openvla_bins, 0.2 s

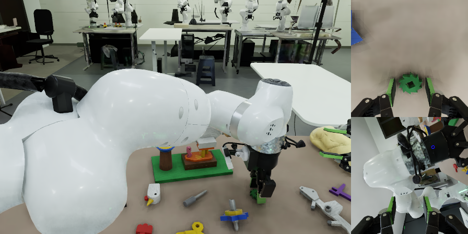R 346 57 552, -97 -13 21, -11 99 12, 51. L 242 223 725, 0 89 46, -3 -46 89, 55. Camera 541, 0 -89 -45

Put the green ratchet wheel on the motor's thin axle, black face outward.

128 128 128 128 128 128 146 129 128 128 128 128 128 40
